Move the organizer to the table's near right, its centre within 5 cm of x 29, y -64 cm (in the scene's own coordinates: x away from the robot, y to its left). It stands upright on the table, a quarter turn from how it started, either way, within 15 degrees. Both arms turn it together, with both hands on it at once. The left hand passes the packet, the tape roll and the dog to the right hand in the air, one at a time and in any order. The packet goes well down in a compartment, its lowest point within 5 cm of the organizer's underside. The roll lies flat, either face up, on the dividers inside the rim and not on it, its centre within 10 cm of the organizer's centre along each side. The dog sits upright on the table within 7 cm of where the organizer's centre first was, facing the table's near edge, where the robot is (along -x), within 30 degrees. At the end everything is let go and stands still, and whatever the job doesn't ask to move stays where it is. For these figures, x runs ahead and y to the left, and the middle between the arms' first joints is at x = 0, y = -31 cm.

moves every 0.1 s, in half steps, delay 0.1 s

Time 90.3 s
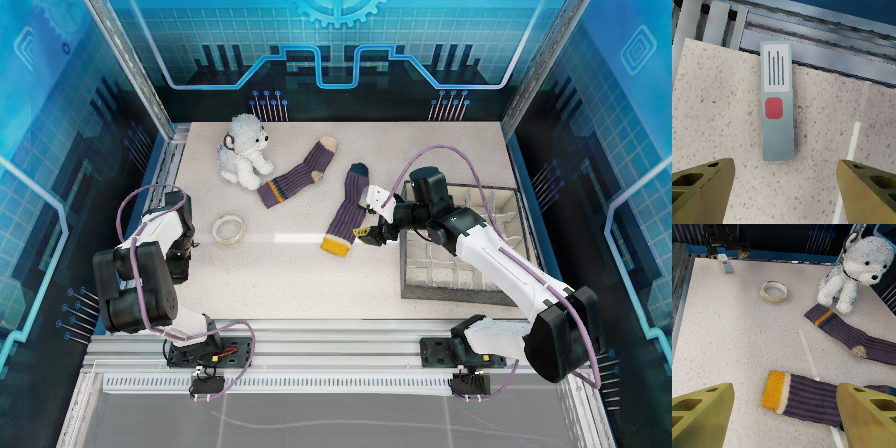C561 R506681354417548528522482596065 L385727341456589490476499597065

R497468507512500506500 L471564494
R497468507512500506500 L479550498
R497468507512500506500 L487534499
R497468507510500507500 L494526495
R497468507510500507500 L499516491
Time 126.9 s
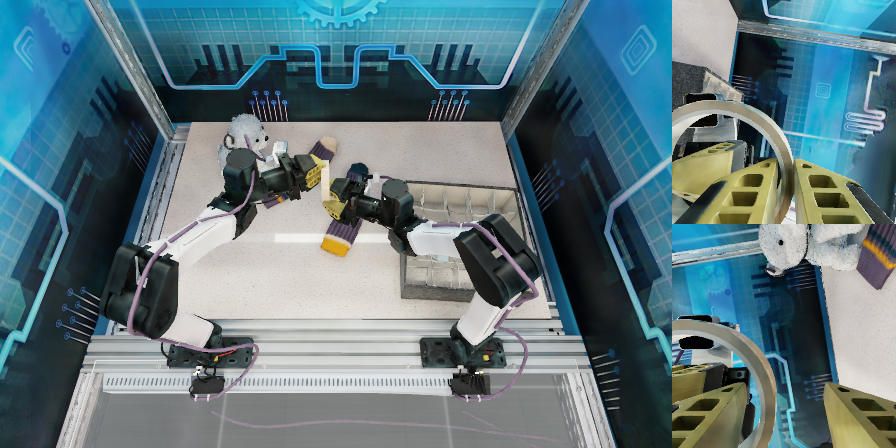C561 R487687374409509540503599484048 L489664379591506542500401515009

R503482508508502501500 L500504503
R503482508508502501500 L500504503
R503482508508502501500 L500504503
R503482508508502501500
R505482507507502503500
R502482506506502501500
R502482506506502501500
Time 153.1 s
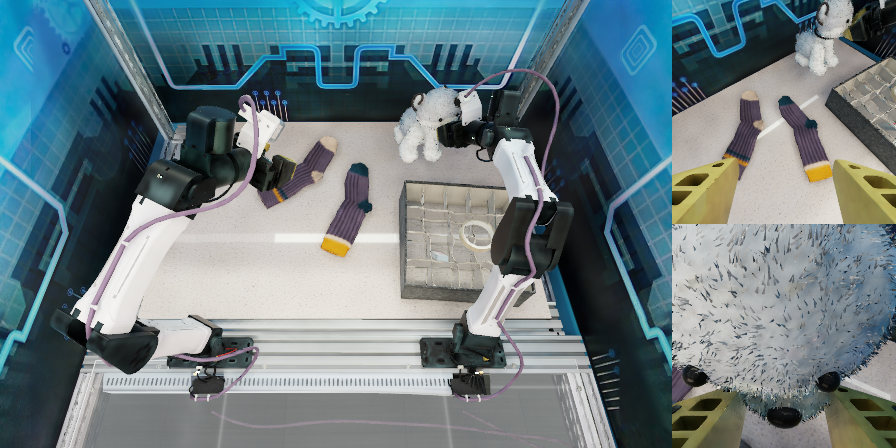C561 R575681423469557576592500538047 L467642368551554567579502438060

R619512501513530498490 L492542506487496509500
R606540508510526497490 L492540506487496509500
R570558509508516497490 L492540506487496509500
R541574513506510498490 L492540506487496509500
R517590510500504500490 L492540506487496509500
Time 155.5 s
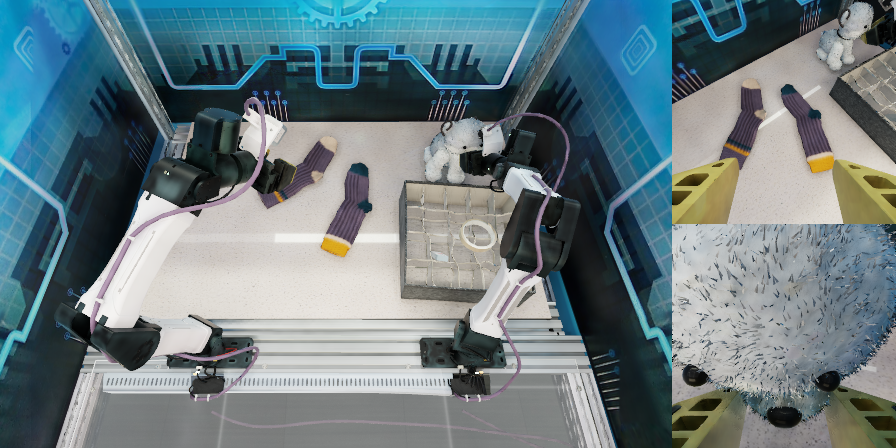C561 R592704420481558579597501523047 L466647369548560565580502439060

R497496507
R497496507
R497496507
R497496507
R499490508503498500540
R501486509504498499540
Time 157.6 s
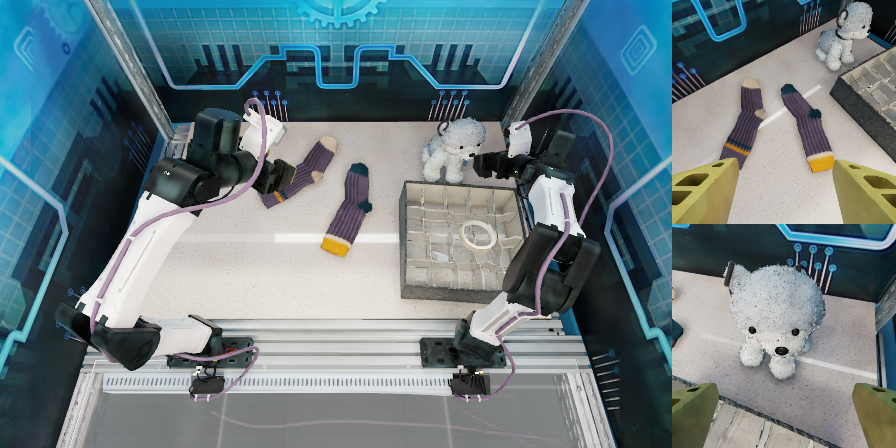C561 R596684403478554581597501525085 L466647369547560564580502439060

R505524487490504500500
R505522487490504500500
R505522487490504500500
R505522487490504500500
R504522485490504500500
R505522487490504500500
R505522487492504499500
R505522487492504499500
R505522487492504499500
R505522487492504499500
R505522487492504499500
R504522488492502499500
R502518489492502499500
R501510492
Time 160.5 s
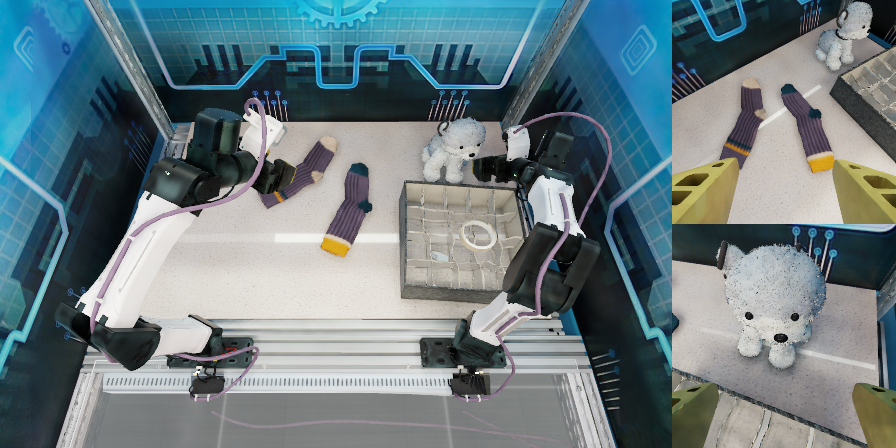C561 R596687401480558578597502524085 L466647369547560564580502439060

done
